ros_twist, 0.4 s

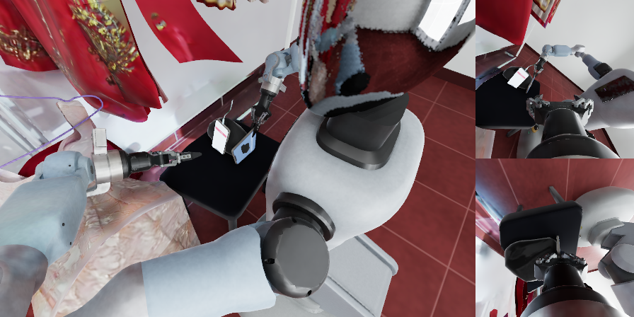R 342 -284 502, -5 70 -71, -96 15 22, 9. L 335 52 744, -43 -83 -37, -75 10 66, 102. Camera -5 327 1297, 33 -48 -81, -83 -56 -1

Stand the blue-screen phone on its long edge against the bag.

right_twist: {linear: {x: 0.007, y: 0.006, z: 0.008}, angular: {x: 0.02, y: -0.01, z: 0.00}}
right_gripper: {position: 0.000}
left_twist: {linear: {x: 0.000, y: 0.000, z: 0.000}, angular: {x: 0.00, y: 0.00, z: 0.00}}
left_gripper: {position: 0.104}
